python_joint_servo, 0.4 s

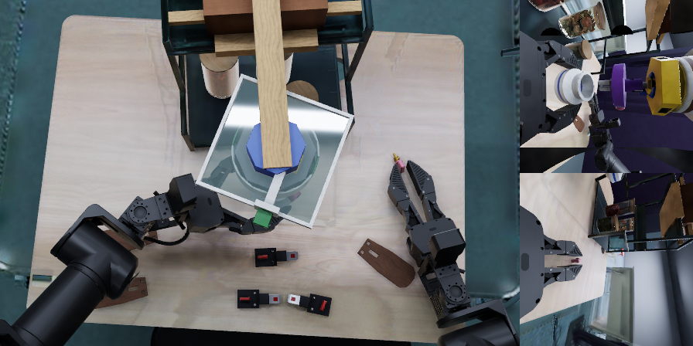R joints 8 -23 31 -59 -22 -35 0, 427 -201 22, 91 29 -30, 31 -95 0, 22. L joints -6 36 -41 -76 23 -23 -36, 372 28 115, 37 -90 -25, -93 -38 -1, 84. Camera 167 53 1206, 20 1 -98, 6 -100 0
right.servo_j([0.136, -0.397, 0.536, -1.036, -0.390, -0.619, -0.005])
right.gripper.move(0.022)
left.servo_j([-0.099, 0.624, -0.715, -1.327, 0.396, -0.396, -0.631])
left.gripper.move(0.084)

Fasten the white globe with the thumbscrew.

right.servo_j([0.099, -0.463, 0.552, -0.980, -0.445, -0.658, 0.187])
right.gripper.move(0.024)
left.gripper.move(0.070)
